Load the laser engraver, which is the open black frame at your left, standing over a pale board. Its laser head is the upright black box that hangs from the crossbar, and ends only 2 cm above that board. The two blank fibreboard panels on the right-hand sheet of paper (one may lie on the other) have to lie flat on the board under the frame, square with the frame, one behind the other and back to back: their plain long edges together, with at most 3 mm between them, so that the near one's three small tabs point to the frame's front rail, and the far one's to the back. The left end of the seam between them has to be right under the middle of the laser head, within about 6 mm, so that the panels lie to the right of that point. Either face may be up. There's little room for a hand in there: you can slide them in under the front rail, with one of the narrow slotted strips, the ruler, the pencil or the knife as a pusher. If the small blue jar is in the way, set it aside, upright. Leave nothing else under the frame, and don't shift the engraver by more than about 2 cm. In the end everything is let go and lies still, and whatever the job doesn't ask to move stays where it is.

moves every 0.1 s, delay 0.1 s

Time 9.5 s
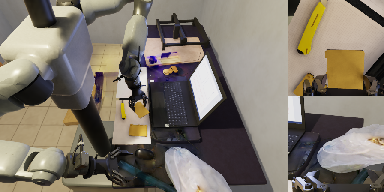C552 R495678302581555519523500403090e343614293 L494715394513598485577500564071e499589480

L503497532500487500490
L502497534500486500490
L504497532500486500490
L503497531500487500490
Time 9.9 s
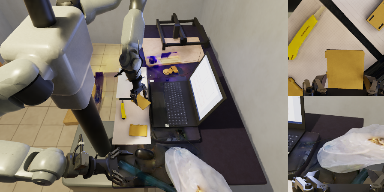C552 R495678302581555519523500403090e343614293 L496714407515598488563500578071e491587491

L505496534500485500490
L503497532500486500490
L504497531500487500490
L504497534500486500490
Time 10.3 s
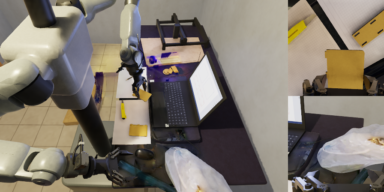C552 R495678302581555519523500403090e343614293 L498713420517598491547500588071e483586502

L505497532500486500490
L503497531500486500490
L505496534500485500490
L504497532500486500490
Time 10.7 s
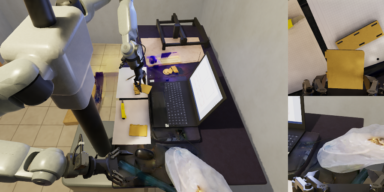C552 R495678302581555519523500403090e343614293 L500712434519598495528500596071e472585511

L505497532500486500490
L505497535500485500490
L506497533500487500490
L505498533500487500490
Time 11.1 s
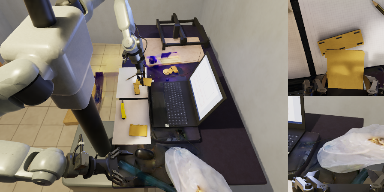C552 R495678302581555519523500403090e343614293 L502711447519598498509500600071e459585518

L506497535501485499490
L505497533501486500490
L506497533500486500490
L506497536500485500490
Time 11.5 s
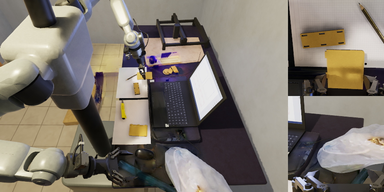C552 R495678302581555519523500403090e343614293 L504709460519598502490500599071e447587523

L505498534500486500490
L506497533500486499490
L506497536501485499490
L505497533501486500490
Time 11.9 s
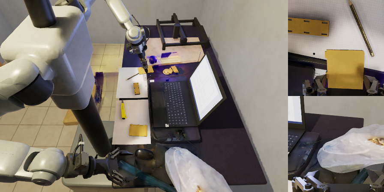C552 R495678302581555519523500403090e343614293 L505709474519598506470500595071e436590526

L506497533500486500490
L507496536500485499490
L506497535500486499490
L506497534500486500490
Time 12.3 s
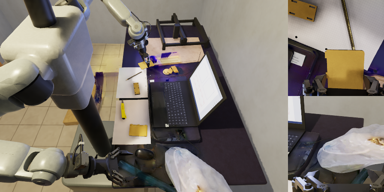C552 R495678302581555519523500403090e343614293 L507708487517598509452500588071e428593528

L507497536500485500490
L507497534501486499490
L506498535501486499490
L506498536500485500490
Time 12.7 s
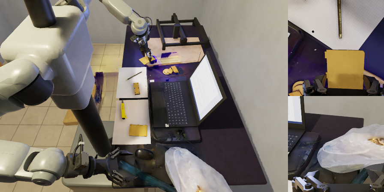C552 R495678302581555519523500403090e343614293 L509707500515598513436500577071e423595528

L507498535500486500490
L507498536501486499490
L506499538501484499490
L505500535500486500490
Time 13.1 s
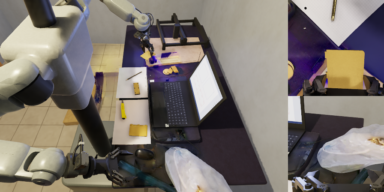C552 R495678302581555519523500403090e343614293 L511707514512598515422500562071e423595528

L506500535500486500490
L507501537501485500490
L506501535501486499490
L505503535501486500490
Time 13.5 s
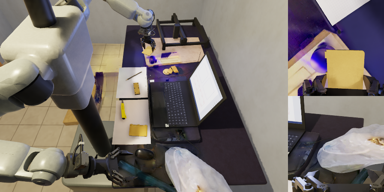C552 R495678302581555519523500403090e343614293 L513708528509598517411500546071e425594528

L504505537500485500490
L505504536501487500490
L503506536501486500490
L504507537501485500490
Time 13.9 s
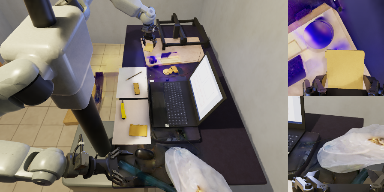C552 R495678302581555519523500403090e343614293 L514710541506598518404500528071e431592527

L504507537501486500490
L503508537501486501490
L504508538501485501490
L504507538502486500490
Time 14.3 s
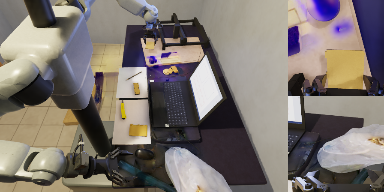C552 R495678302581555519523500403090e343614293 L516714554501598518400500508071e440590526

L503508538502487500490
L503508534501488500490
L504507530501490500490
L503505524501492500490
